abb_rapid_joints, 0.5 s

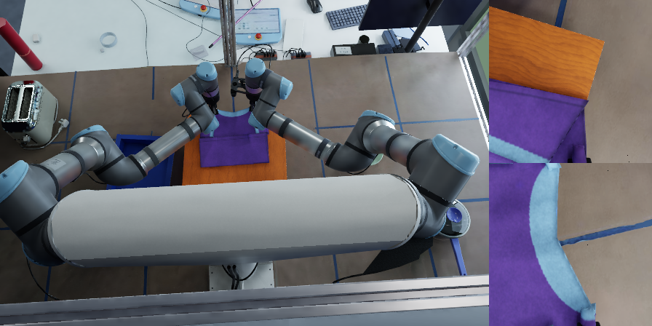R joints 47 -30 58 -83 120 -23, 664 -104 114, 0 0 -100, 97 -24 1, 12. L joints -47 -153 -55 -99 -121 -158, 662 82 111, 0 0 -100, 98 21 0, 12. Camera -192 -11 1624, 36 -2 -93, -7 -100 -1
T_ROB_R: MoveAbsJ [46.5,-30.4,58.3,-83.0,119.6,-22.8], vmax, fine, tool0;
T_ROB_R: g_MoveTo 11.7;
T_ROB_L: MoveAbsJ [-46.6,-152.9,-54.7,-99.3,-120.6,-157.6], vmax, fine, tool0;
T_ROB_L: g_MoveTo 12.1;

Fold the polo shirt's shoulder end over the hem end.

T_ROB_R: MoveAbsJ [47.3,-33.9,67.0,-83.5,119.2,-21.6], vmax, fine, tool0;
T_ROB_R: g_MoveTo 0.2;
T_ROB_L: MoveAbsJ [-47.3,-149.1,-63.9,-98.6,-120.0,-158.5], vmax, fine, tool0;
T_ROB_L: g_MoveTo 0.0;
